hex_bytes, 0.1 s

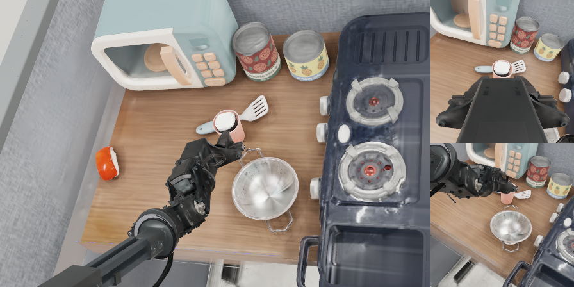R -220 662 377, 1 56 83, 99 -13 7, 30. Camera 762, -27 83 48, 95 31 0

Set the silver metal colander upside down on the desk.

7B07FE7C57DF7677726D8
